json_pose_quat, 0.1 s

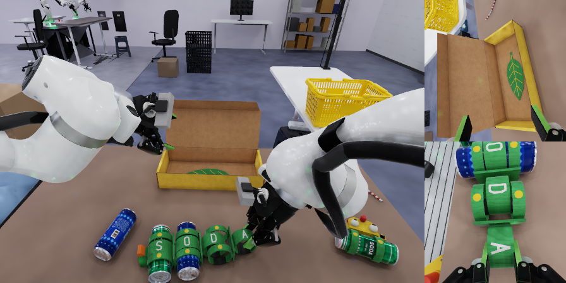R 278 -89 48, -8 50 -86, 99 14 -1, 34. L 458 122 255, 54 -54 -65, -77 0 -64, 88. Camera -113 2 595, 84 1 -54, 2 -100 1
{"right": {"position": [0.278, -0.089, 0.048], "rotation": [0.203, -0.632, -0.729, -0.169], "gripper": 0.034}, "left": {"position": [0.458, 0.122, 0.255], "rotation": [0.044, -0.571, 0.707, -0.416], "gripper": 0.088}}

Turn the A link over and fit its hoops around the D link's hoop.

{"right": {"position": [0.278, -0.081, 0.046], "rotation": [0.201, -0.632, -0.729, -0.169], "gripper": 0.000}, "left": {"rotation": [0.044, -0.571, 0.707, -0.415]}}
